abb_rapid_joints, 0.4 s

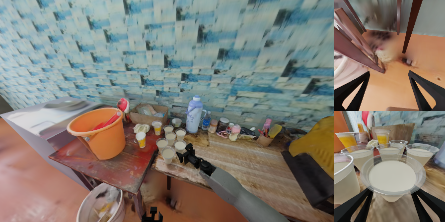R joints -16 -37 42 101 -38 -11 -5, 628 -51 49, 80 56 -22, 57 -82 0, 80. L joints -26 5 -14 -85 2 8 -18, 376 162 -301, 79 10 -61, 1 -99 -14, 90. Torso joints -392. Base. Camera 148 60 657, 88 0 -48, 0 -100 0
T_ROB_R: MoveAbsJ [-16.0,-36.6,42.0,101.0,-38.3,-11.3,-4.9], vmax, fine, tool0;
T_ROB_R: g_MoveTo 80.0;
T_ROB_L: MoveAbsJ [-25.8,4.5,-13.6,-85.5,1.6,7.9,-18.1], vmax, fine, tool0;
T_ROB_L: g_MoveTo 89.5;
Set_torso [-391.5];
Set_base [0.0,0.0,0.0];

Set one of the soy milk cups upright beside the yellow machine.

T_ROB_R: MoveAbsJ [-16.6,-35.9,42.2,100.2,-38.2,-11.3,-4.9], vmax, fine, tool0;
T_ROB_R: g_MoveTo 74.4;
